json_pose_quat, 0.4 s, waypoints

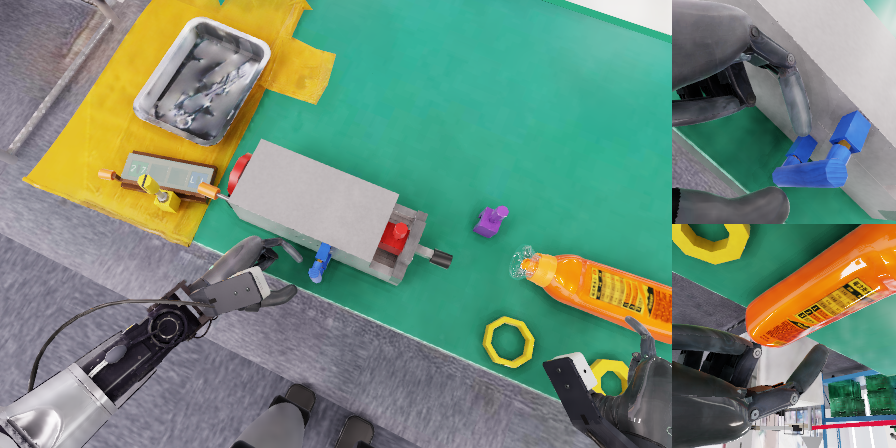R 378 -272 110, 55 28 -79, 82 -35 45, 98, tips 44 67 148, 60 164 151, 32 95 72, 10 104 72, -13 111 70. L 276 186 80, 30 -88 -37, -95 -32 0, 35, tips 42 -126 107, 45 -134 150, 18 -97 70, -3 -104 71, -18 -108 68. Camera 203 77 759, 25 12 -96, 45 -89 0
{"right": {"position": [0.378, -0.272, 0.110], "rotation": [0.057, 0.757, 0.566, 0.323], "gripper": 0.098, "thumb": [0.044, 0.067, 0.148], "index": [0.060, 0.164, 0.151], "middle": [0.032, 0.095, 0.072], "ring": [0.010, 0.104, 0.072], "little": [-0.013, 0.111, 0.070]}, "left": {"position": [0.276, 0.186, 0.080], "rotation": [0.328, 0.671, -0.482, 0.458], "gripper": 0.035, "thumb": [0.042, -0.126, 0.107], "index": [0.045, -0.134, 0.150], "middle": [0.018, -0.097, 0.070], "ring": [-0.003, -0.104, 0.071], "little": [-0.018, -0.108, 0.068]}}

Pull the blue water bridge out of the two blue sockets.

{"left": {"position": [0.291, 0.155, 0.056], "rotation": [0.327, 0.671, -0.482, 0.459], "gripper": 0.034}}
